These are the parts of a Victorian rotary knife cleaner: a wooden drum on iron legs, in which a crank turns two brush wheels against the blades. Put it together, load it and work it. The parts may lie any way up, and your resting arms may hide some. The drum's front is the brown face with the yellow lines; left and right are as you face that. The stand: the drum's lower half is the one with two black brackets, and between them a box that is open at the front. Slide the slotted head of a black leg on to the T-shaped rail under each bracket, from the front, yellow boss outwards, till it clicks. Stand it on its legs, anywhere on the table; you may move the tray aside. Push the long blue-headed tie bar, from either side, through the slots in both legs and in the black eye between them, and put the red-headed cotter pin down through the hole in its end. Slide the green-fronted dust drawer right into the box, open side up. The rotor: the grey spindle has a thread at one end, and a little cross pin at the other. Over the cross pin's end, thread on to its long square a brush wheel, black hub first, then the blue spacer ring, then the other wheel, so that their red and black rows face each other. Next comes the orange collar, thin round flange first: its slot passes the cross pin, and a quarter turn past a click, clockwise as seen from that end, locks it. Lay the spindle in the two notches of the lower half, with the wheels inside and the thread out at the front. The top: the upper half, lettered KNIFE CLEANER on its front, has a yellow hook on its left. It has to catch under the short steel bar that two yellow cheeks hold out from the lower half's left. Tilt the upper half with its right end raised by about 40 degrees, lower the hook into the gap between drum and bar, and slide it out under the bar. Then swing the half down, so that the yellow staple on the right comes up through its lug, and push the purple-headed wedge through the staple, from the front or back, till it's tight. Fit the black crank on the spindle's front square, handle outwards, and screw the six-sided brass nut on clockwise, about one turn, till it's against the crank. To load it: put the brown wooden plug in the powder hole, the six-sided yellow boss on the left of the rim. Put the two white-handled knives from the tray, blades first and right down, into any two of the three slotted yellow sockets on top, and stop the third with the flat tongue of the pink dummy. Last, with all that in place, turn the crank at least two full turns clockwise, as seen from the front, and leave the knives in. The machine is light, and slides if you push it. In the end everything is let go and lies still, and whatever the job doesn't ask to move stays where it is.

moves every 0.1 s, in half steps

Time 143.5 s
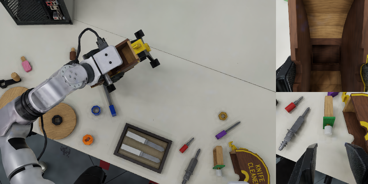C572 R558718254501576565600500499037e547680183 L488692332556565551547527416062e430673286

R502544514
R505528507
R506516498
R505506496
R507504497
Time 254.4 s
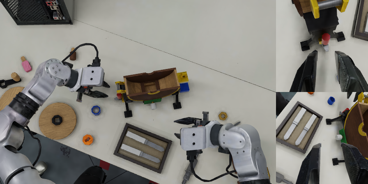C572 R524699288428564527501462593026e561668229 L480716318572569492489500401024e424680281

R481526473512522558500
R479520474512526556500
R476512477509530555500
R474510478506532553500
R478506479503536551500
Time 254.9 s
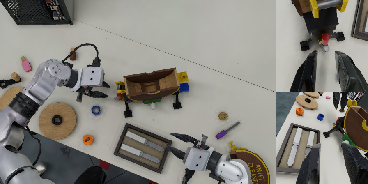C572 R520706282418531549539466586026e562676217 L480716318572569492489500401024e424680281

R483508474500538549500
R491508473498540548500
R496508474495542547500
R504506473495544545500
R508506471492546544500
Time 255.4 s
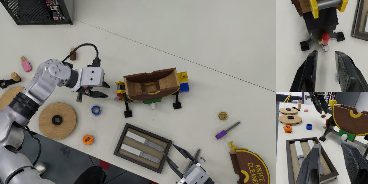C572 R521709277434508575574487566026e560680208 L480716318572569492489500401024e424680281

R513506469490546541500
R515508468488546539500
R516514464487546538500
R511518459486546536500e475518450
R508524456483548533500e470520447
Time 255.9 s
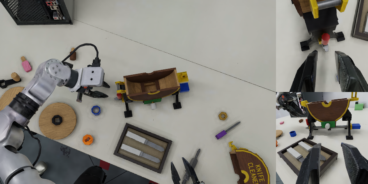C572 R527714269468504595594515531026e555683198 L480716318572569492489500401024e424680281

R507522458484548530500
R504526457483548528500
R501532450481548529500
R498538447479548528500
R495540446479548528500
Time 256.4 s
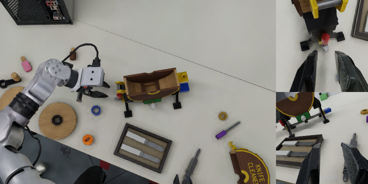C572 R531720261503514599594532492026e548687189 L480716318572569492489500401024e424680281

R494540447478546526500
R494540447478544526500
R492534454479538523500
R487530458483532522500
R484518472489516515500
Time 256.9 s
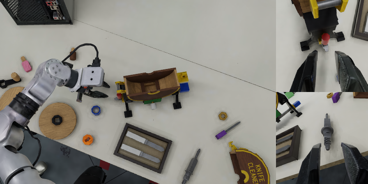C572 R534729251534530589579542456026e539691182 L480716318572569492489500401024e424680281

R481508484493504509500
R480504489496498506500
R479502491496498506500
R479500491499498507500
R477500492499498507500
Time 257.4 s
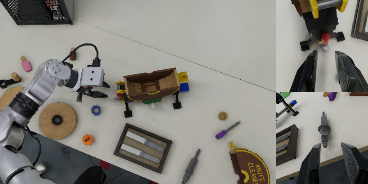C572 R534730250536532587577542452026e538691181 L480716318572569492489500401024e424680281

R480500493499498507500
R488500496
R495500498
hold
hold
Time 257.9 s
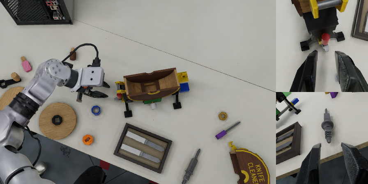C572 R532729250535533587576544453026e537691181 L480716318572569492489500401024e424680281

hold
hold
R506506519
R511512539500496500500
R516516541
R516518535
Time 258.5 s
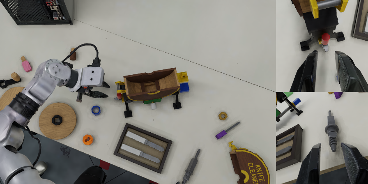C572 R533731255533533589577545455026e539693184 L480716318572569492489500401024e424680281

R514516524
R513514523
R511510517
R511508517
R509504511
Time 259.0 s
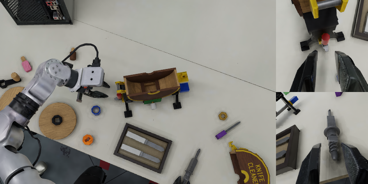C572 R535733259532534588577544455026e540695187 L480716318572569492489500401024e424680281

R507502508
R506502504502502499474
R506500504502502499474
R506500504503502501488
R508498503500502500488
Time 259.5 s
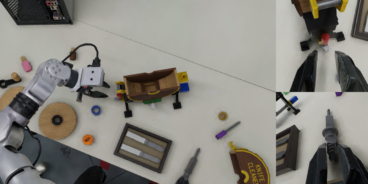C572 R535733259533534588577545454012e540696187 L480716318572569492489500401024e424680281

R506500504500502500488
R505500502
hold
hold
hold
R500500500500500500514
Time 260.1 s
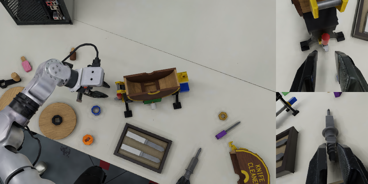C572 R535733260533534588577544454012e540696187 L480716318572569492489500401024e424680281

R500500500500500500508
R501500502500500500505
R502500506
R503500507
R505500507
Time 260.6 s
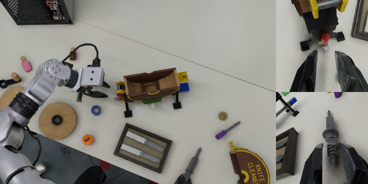C572 R536733261533534588577544454020e540696188 L480716318572569492489500401024e424680281

R501500504
hold
R500500500500500500480
R500500500500500500480
R500500500500500500488
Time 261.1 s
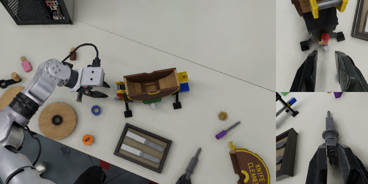C572 R536733261533534588577544454012e541696188 L480716318572569492489500401024e423680280

R500500500500500500488
R501500502500500500488
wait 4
L461522479490490485507
L424542455477482470507
L402534449480476461511
L402512460492472458508
L392498468503468469511
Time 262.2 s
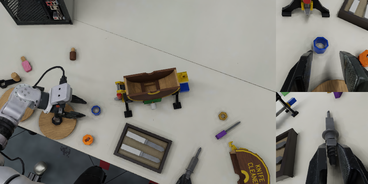C572 R536733261533534588577544454012e541696188 L460726306584554496505484401039e412683267

L387488470510466477508
L386476473516470487511
L386470475519470494507
L397468481522476502500
L412468484522480506500
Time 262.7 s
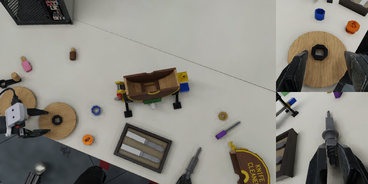C572 R536733261533534588577544454012e541696188 L435723298585549519526492404051e405677253

L443486493518484508500
L469508497514486507500
L496522506508492503500
L509534501
L505530496495498504500
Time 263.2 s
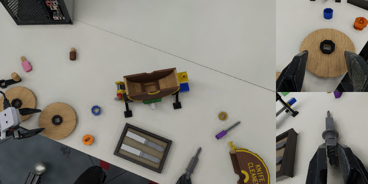C572 R536733261533534588577544454012e541696188 L432723299583547529531503405051e404677251

L496524489493498505500
L493516488493498503500
L494512490494498502500
L494512490494498502500
L492512490494496502500
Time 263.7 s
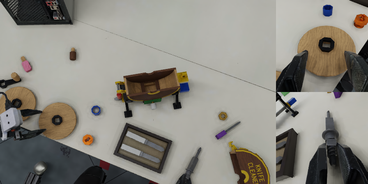C572 R536733261533534588577544454012e541696188 L432725299583549528532502405051e404677251

L494510491
L496506495
hold
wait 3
L517512504500504500500
L532522509498508501500
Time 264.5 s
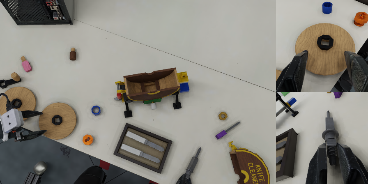C572 R536733261533534588577544454012e541696188 L433727299583549527531500405051e404678251

L534524510499506503500
L528524506
L525518503
L521512504
L517510504
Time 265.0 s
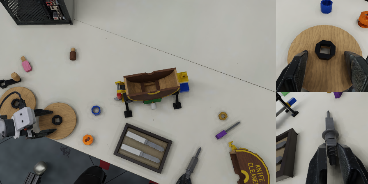C572 R536733261533534588577544454012e541696188 L439731300582551526530500405051e405681253

L517508504
L512504504
L507500501
L503500501500502500460
L503500501500502500460
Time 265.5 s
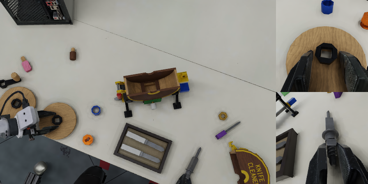C572 R536733261533534588577544454012e541696188 L440732301582551526530500405034e406681253

L502500499500502500463
L502500499500500500470
L502500499500500500470
L500500500500500500470
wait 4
L520458503513502499490
L540416503523504497490
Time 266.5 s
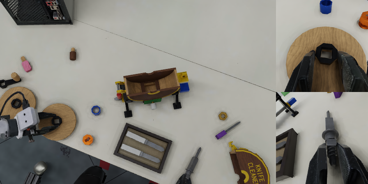C572 R536733261533534588577544454012e541696188 L440730300581553526529502404031e405679253

L580394511543510494490
L609392525561510486490
L616406520568512488490
L611414514567512490490
L605422509566512493490
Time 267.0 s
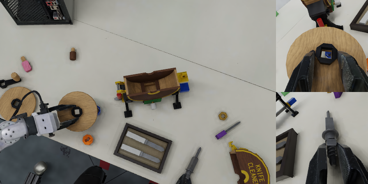C572 R536733261533534588577544454012e541696188 L461712303585536539524540411031e404669255

L600428507565512495490
L595432507565512495490
L591440502561510497490
L589448501559508498490
L586452500559508498490
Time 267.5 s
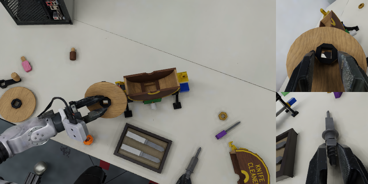C572 R536733261533534588577544454012e541695188 L482697306589512544520577439031e407676259

R495448504509496505490 L584454501560508500490
R491396510515494511490 L584456499558510500490
R481368523529488525490 L585454498560510500490
R474364532543482532490 L586452500560508500490
R475380534546482540490 L586452500561508501490
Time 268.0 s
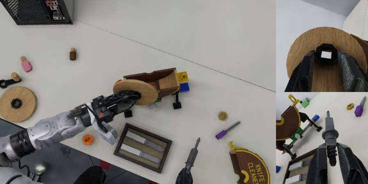C572 R534715264523525594574558466012e547688188 L500687307592492539519595474031e415689268

R477392533547480541490 L588452504561506501490
R477406533547480541490 L591450502563508501490
R478416531546482540490 L591450502562508499490
R479430528546482540490 L588450499560508500490e583502546
R479440528544480540490 L585452496558508498490
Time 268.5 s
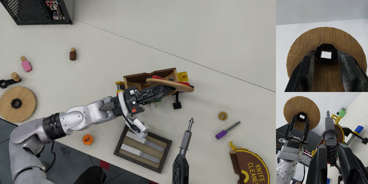C572 R528694272504493600554584503012e550689193 L520676308594477526519597517031e433693280

R481454527544480540490 L569458489549506498490
R481464527544480539490 L556468484542504498490
R483472526540482536490 L528484474525504497490
R484474526536484531490 L508494467514502497490
R491486515521490520490e484526515 L498490473507502495490
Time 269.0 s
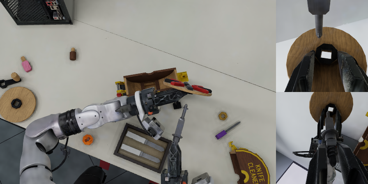C572 R522685279497459591523589540012e549697202 L530674305595473518519590539031e442693283

R498496505509496507490e490512502 L502480478507504495490
R503496501 L502478488505502496490
R501492502 L501478491505502496490
R501492502 L501478491504504494490
R503492501 L501480493505504496490
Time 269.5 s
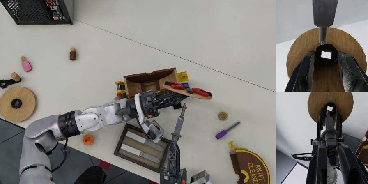C572 R522685279497458591520588542012e548699202 L530674303595472517519590540031e441694283

R501494502 L501480493505502496490
R500496500 L501486497
L500492500
L500496500
hold
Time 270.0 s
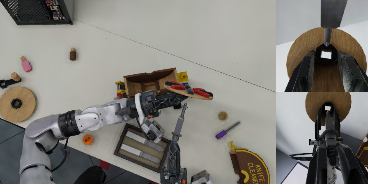C572 R522684279496457590521588543012e548699202 L530672303594471516521589541031e442693283

hold
L501500493
L500504489501502497490
L500506489
L499510487
L500512483498504501490
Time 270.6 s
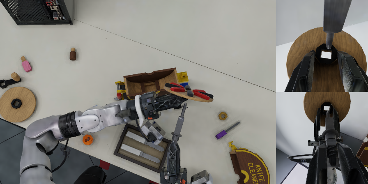C572 R522684279496457590521588543012e548699202 L530671301594469515523588542031e442694283

L500512485
L500514485
L498516484
L498514486
L498514486
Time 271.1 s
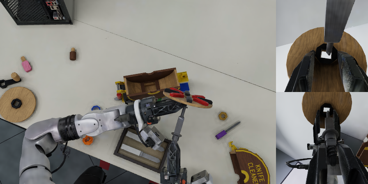C572 R522684279496457590521588543012e548699202 L530673298594468514523588542031e441695282

L498516486
L498516484
L498516484
L498516484
L498516484
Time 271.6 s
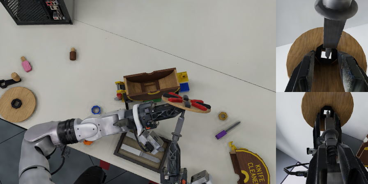C572 R522684279496457590521588543012e548699202 L529674296594468514523588542031e440697280

L497516482
L497516482
L498514484
L498516484
L498516484
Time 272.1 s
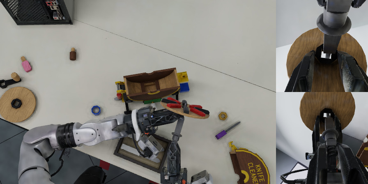C572 R522684279497457590521588543012e548699202 L528676293594468514523588542031e439698279

L498516484
L498516484
L497518482
L497516482
L497516482
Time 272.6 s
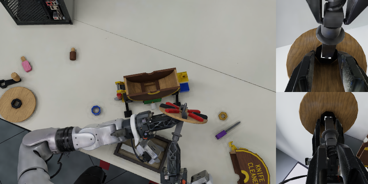C572 R522684279496456590521588543012e548699202 L527677291594469514523588542031e438699277

L499516481
L498514479
L499516477
L499518470499506503490
R504500500 L501520470499506503490
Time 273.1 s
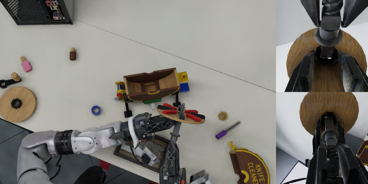C572 R521684279495457590520588543012e548699202 L526678291593468517522587543031e437700276

R507498501 L501520465500508504490
R507498501 L501522461498510505490
R509498501 L500500500500500500490
R510498503 L500500500
R512498502
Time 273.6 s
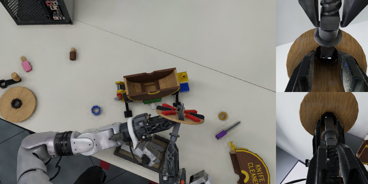C572 R521684279494457590520588544012e548699202 L526678290593467518522587545031e437701276

R510498503 L499504496
R510500503 L500506496
R509500501 L510504503495506504490
R509500501 L519504510494512507490
R505500502 L515506509494510507490
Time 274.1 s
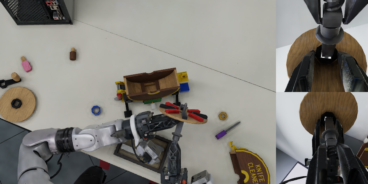C572 R522684279496456590522587543012e548699202 L527677291594469515522587544031e438699277

R498502501 L505510507493504505490
R493500499 L500512500
R493500499 L500510500
R493500499 L500510500
R496500500 L499508498
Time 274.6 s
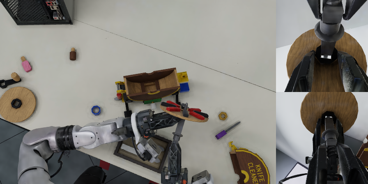C572 R523684279497457590521588543012e548699202 L528677292594470514522588542031e438699278

L499508498
L499506498
L501504497
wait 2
L500502496498504494490
L500502494497508488490
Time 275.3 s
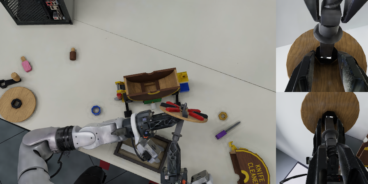C572 R522684279496457590521588543012e548699202 L528678291594469514524588541031e438699278

L500502496497512486490
L502500499498512486490
L500504496498508490490
L499506492
L499506487
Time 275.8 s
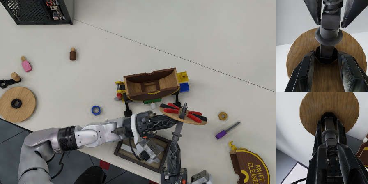C572 R522684279496457590521588543012e548699202 L527678290592461509533587537031e439700277

L498508486
L498508486
L498508486
L498508486
L498510486
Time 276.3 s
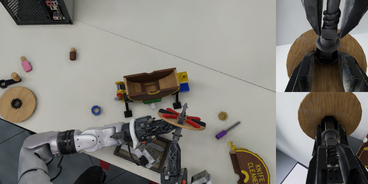C572 R522684279497457590521588543012e548699202 L527680287592461509533587537031e438701275

L498508486
L498508486
L498510484
L498510486
L498510486
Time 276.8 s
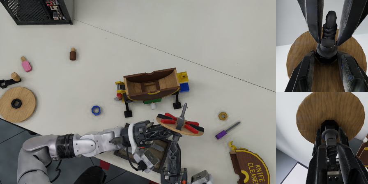C572 R522684279496457590521588543012e548699202 L526681285592461509533587537031e437703274

L498510484
L498510486
L498510486
L498510484
L498510484
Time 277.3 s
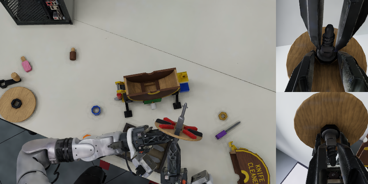C572 R522684279496457590521588543012e548699202 L525682282591461509533587537031e436704272

L500508489
L501506491
L503506490
L503506490
L503506490
L503506492
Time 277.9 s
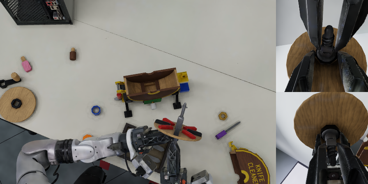C572 R522684279496457590521588543012e548699202 L525683282591460510533586538031e436704272

L501506493
L501506493
L501504493501502502514
L502504495501502502511
L489510494501502502508
R496502500 L471504507
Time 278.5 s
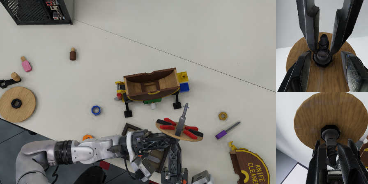C572 R523684279497456590521588543012e548699202 L524685280593463507532587537041e434704271

R496502500 L461506505
R496502501 L460504503
L460504503
L460504503
L474498504
